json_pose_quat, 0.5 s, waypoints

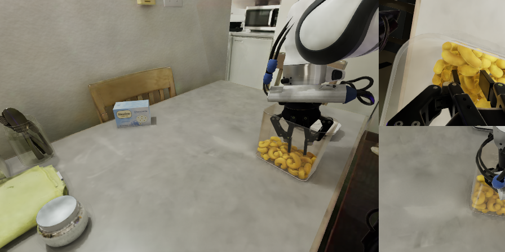R 424 -43 62, -22 11 -97, 96 20 -19, 32. Camera 350 437 374, 60 -61 -51, -72 -70 -2
{"arm": {"position": [0.424, -0.043, 0.062], "rotation": [0.118, -0.632, -0.766, 0.028], "gripper": 0.032}}

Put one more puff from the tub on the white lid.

{"arm": {"position": [0.424, -0.043, 0.054], "rotation": [0.120, -0.632, -0.765, 0.030]}}
